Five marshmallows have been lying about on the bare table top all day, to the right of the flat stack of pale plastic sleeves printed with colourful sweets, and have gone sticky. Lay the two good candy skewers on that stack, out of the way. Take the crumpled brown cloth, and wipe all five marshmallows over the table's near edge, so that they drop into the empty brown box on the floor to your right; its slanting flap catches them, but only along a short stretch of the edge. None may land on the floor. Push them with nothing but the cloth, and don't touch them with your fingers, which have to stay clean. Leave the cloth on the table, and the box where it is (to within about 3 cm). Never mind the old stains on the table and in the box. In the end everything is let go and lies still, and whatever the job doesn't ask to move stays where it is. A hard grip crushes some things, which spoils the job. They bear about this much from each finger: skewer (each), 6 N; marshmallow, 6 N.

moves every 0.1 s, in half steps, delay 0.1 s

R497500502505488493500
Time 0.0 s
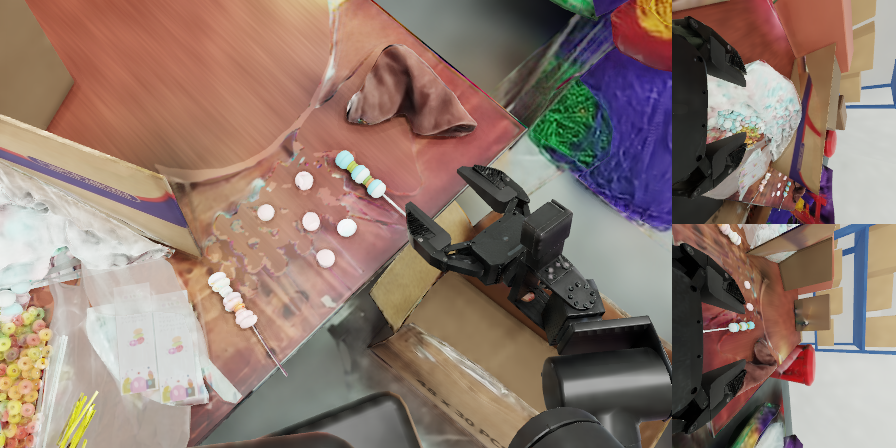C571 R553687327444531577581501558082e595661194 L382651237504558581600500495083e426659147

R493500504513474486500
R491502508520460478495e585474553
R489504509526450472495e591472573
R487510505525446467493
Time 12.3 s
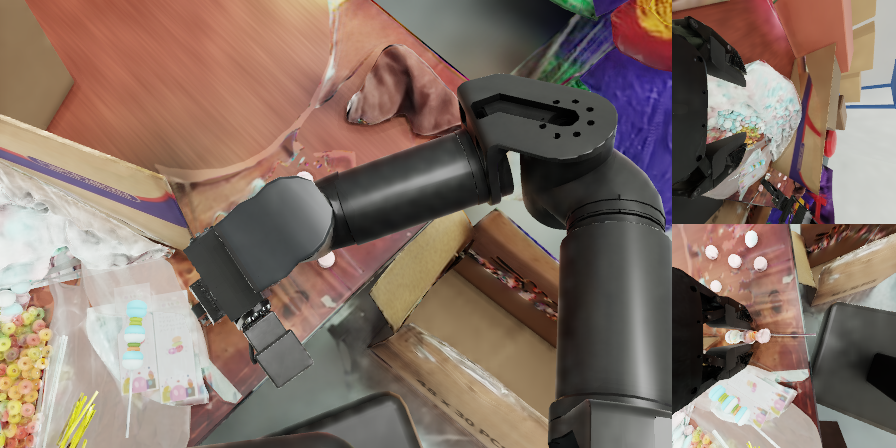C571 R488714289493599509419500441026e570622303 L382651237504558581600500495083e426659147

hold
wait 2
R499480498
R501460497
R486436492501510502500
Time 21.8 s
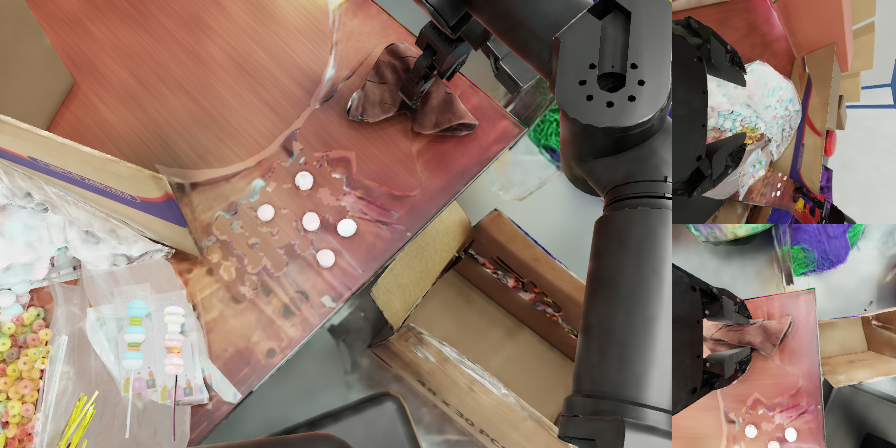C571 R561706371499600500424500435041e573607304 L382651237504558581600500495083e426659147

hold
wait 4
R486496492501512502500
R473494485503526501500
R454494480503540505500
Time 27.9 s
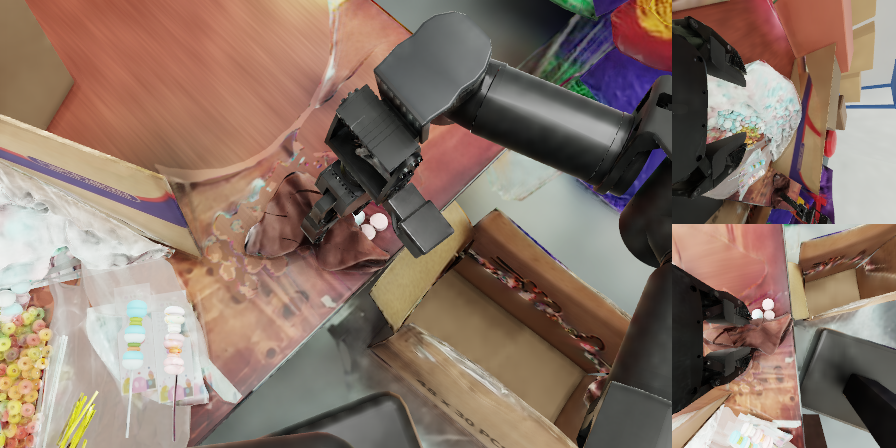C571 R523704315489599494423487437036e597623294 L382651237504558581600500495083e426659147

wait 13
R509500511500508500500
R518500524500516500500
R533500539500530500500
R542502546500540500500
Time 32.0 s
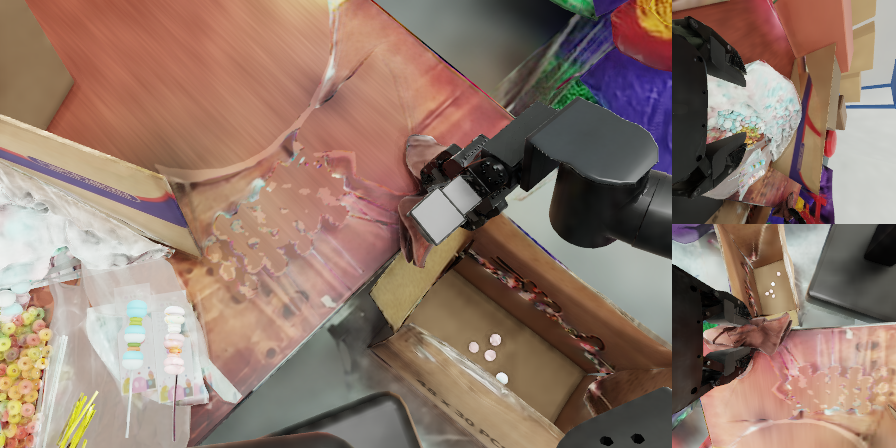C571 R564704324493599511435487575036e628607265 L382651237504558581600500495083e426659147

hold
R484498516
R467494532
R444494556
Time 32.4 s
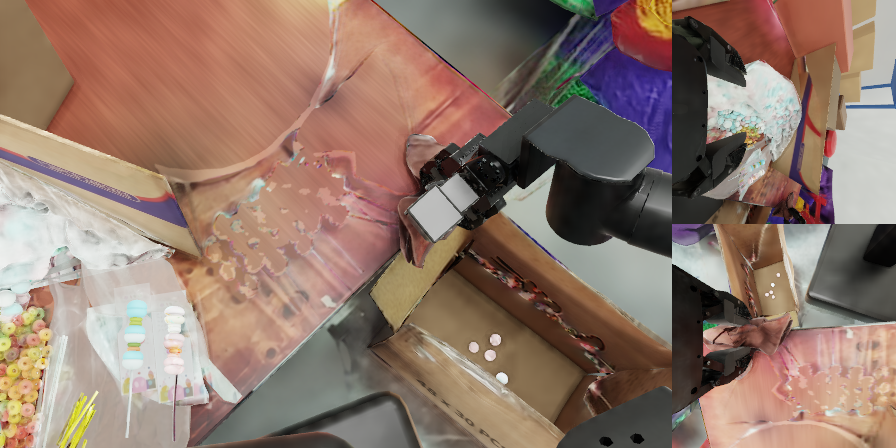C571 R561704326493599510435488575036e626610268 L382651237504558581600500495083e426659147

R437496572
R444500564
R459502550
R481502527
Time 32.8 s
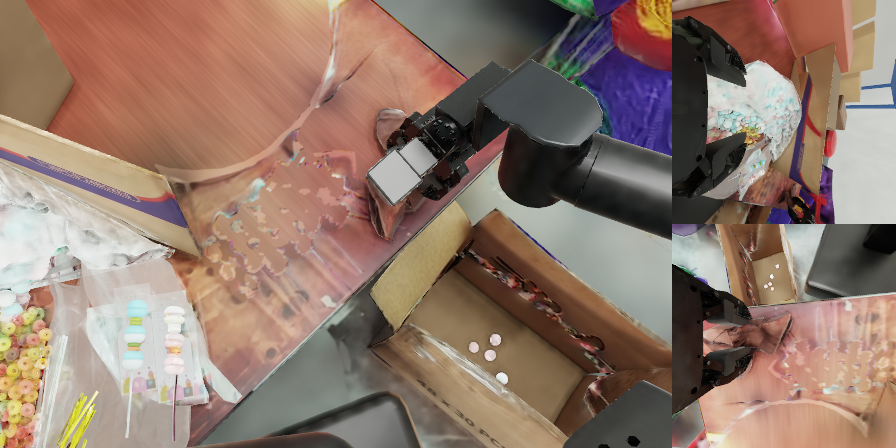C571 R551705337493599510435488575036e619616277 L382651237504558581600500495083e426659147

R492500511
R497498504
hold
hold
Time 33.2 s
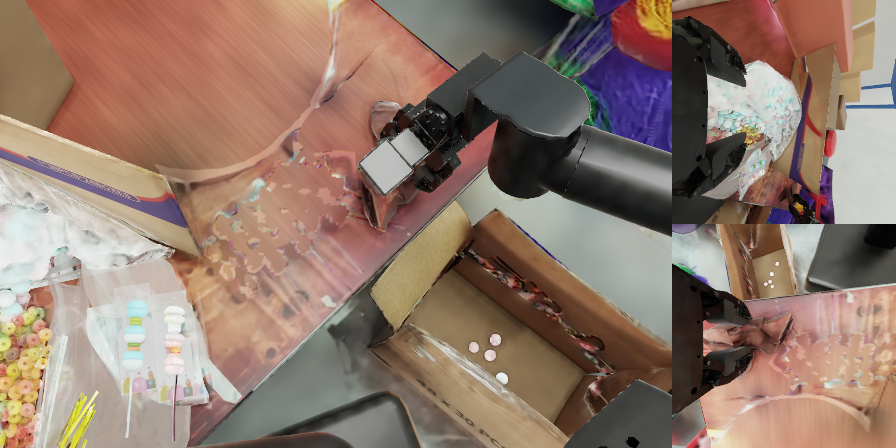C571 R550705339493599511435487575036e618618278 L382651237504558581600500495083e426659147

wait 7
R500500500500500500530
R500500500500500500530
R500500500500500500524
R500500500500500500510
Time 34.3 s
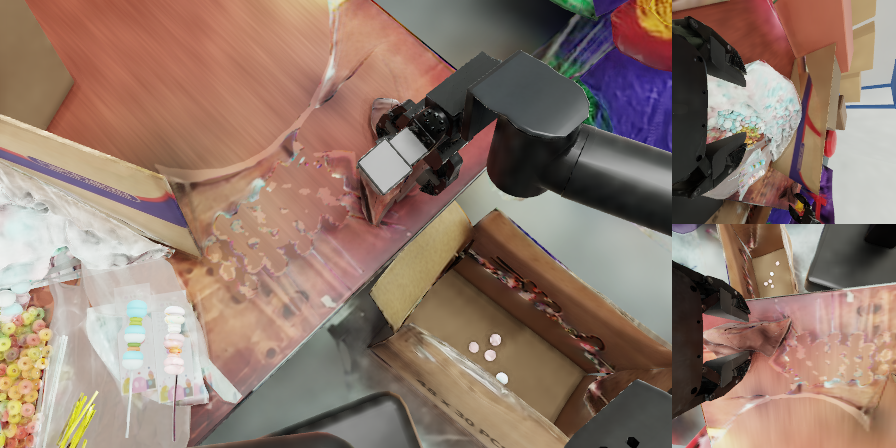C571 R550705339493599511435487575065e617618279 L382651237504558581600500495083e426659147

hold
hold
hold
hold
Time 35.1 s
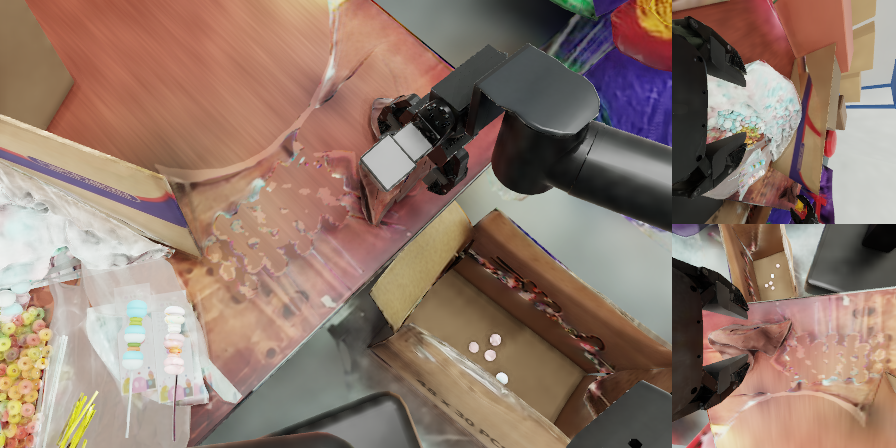C571 R550697337494599510435488575066e619615277 L382651237504558581600500495083e426659147

R503416496
R503434496
R501466497
R501486502
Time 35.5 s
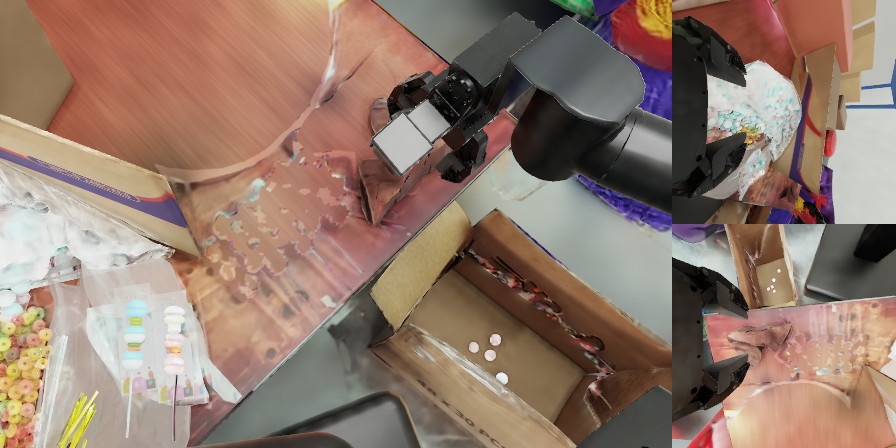C571 R551684337493599511435487575066e621611276 L382651237504558581600500495083e426659147

hold
hold
hold
hold
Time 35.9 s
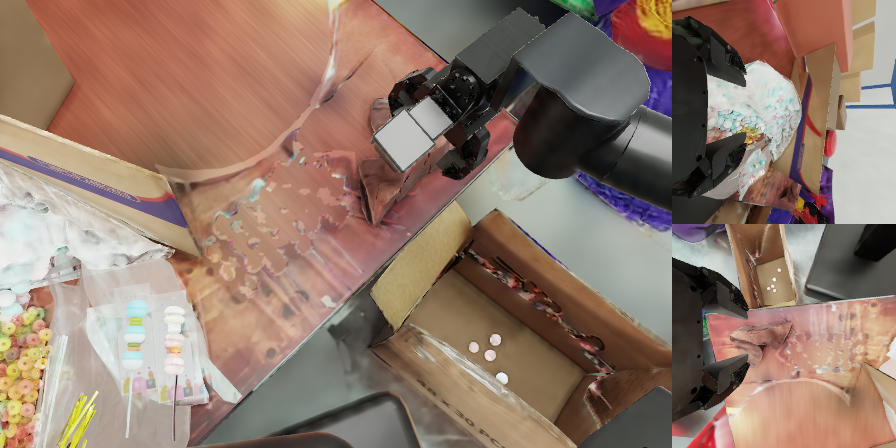C571 R551684337493599511435487575066e621611275 L382651237504558581600500495083e426659147

hold
hold
hold
hold
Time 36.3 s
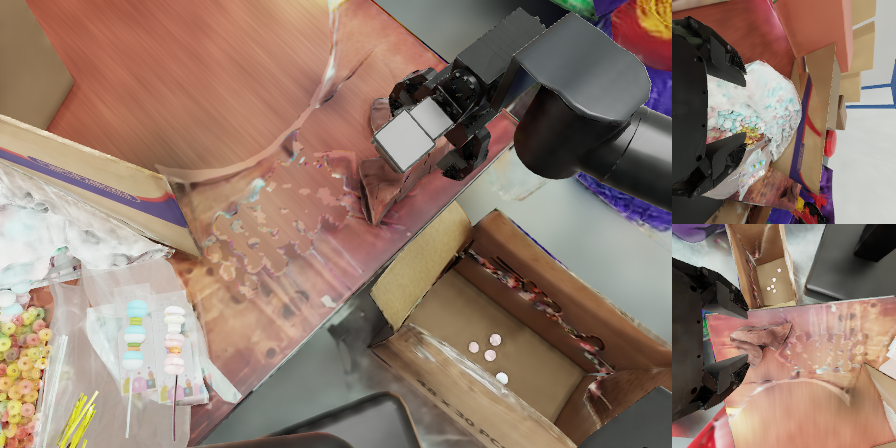C571 R551684336493599511435487575066e621611275 L382651237504558581600500495083e426659147

hold
hold
hold
hold
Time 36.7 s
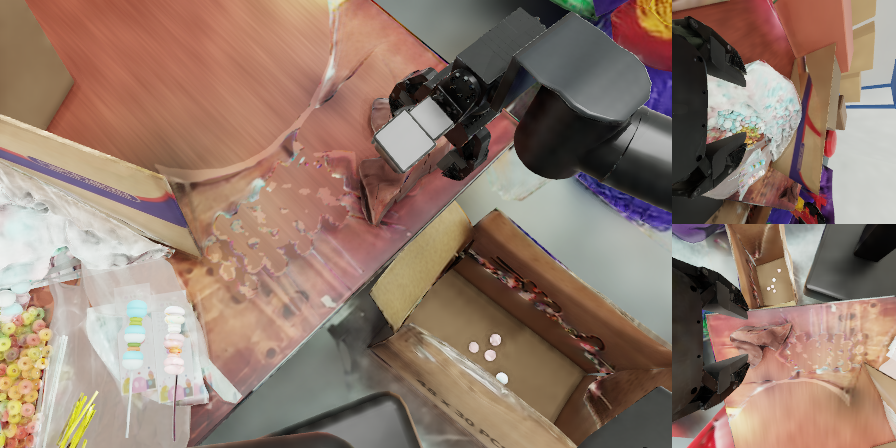C571 R551684336493599511435487575066e621611275 L382651237504558581600500495083e426659147

done
